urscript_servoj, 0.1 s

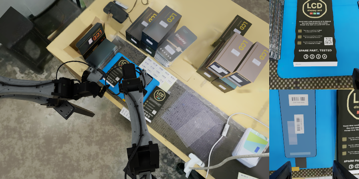R joints 48 119 104 -68 11 47, 312 -11 116, 22 -3 -97, 0 -100 3, 49. L joints -47 63 32 -26 -31 -38, 241 176 102, 70 1 -72, 0 -100 -1, 97. Camera 153 -111 924, 19 14 -97, 63 -78 1
servoj([0.8391, 2.0691, 1.8211, -1.1882, 0.1860, 0.8212]) # right
rq_move(127) # right
servoj([-0.8238, 1.1038, 0.5603, -0.4498, -0.5408, -0.6593]) # left
rq_move(3) # left

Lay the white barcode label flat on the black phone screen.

servoj([0.8385, 2.0547, 1.8226, -1.1863, 0.1920, 0.8267]) # right
rq_move(0) # left
